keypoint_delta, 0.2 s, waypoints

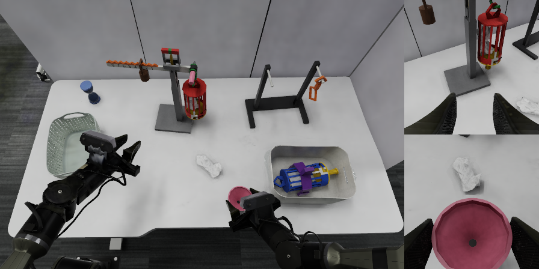R 105 744 184, -40 59 70, 89 6 46, 70. L -184 613 295, 41 46 79, 89 0 -46, 33. Camera 857, 0 89 46, 100 0 0

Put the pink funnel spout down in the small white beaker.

R500511501534499520462493485 L500499500504501498496500502
